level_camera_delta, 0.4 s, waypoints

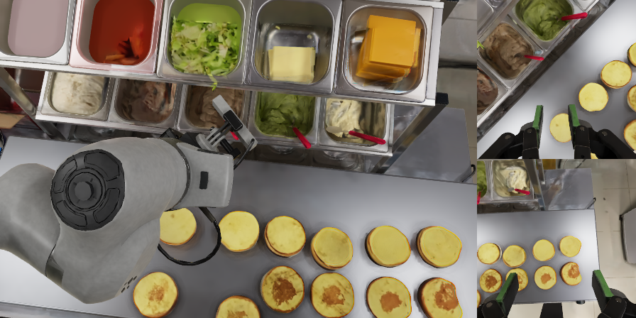R 382 532 130, 8 87 49, 99 -2 -12, 91. L -50 622 264, 23 87 44, 64 21 -74, 36. Camera 926, 0 92 40, 100 0 0

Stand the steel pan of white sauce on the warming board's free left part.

L657551533505549513501
